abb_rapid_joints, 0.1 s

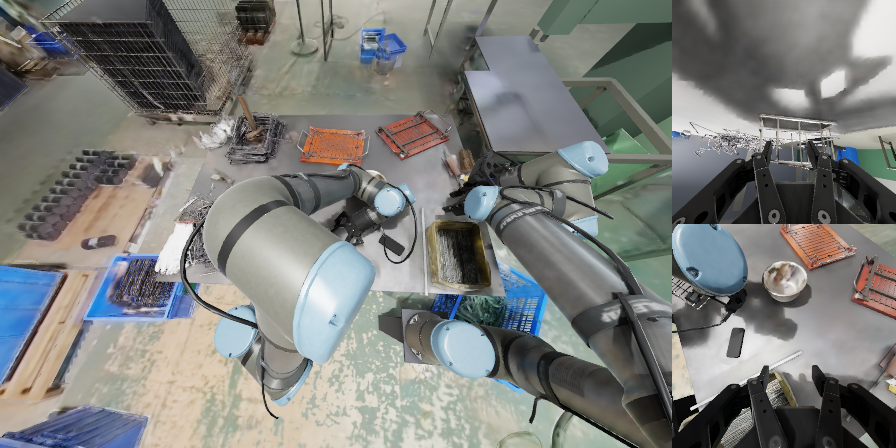R joints -95 -83 -126 -51 113 -63, 430 -343 167, 22 39 -89, 87 -50 -1, 66. L joints -123 -120 -100 -102 117 10, 315 53 53, -34 74 -58, -86 -49 -12, 58. Camera 66 6 753, 41 6 -91, 6 -100 -4
T_ROB_R: MoveAbsJ [-94.8,-82.7,-126.3,-50.7,113.2,-62.9], vmax, fine, tool0;
T_ROB_R: g_MoveTo 66.1;
T_ROB_L: MoveAbsJ [-123.4,-119.6,-99.7,-102.1,116.5,10.5], vmax, fine, tool0;
T_ROB_L: g_MoveTo 57.6;

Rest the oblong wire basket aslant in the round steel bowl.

T_ROB_R: g_MoveTo 65.6;
T_ROB_L: MoveAbsJ [-123.1,-119.4,-100.9,-101.0,116.8,10.7], vmax, fine, tool0;
T_ROB_L: g_MoveTo 56.9;
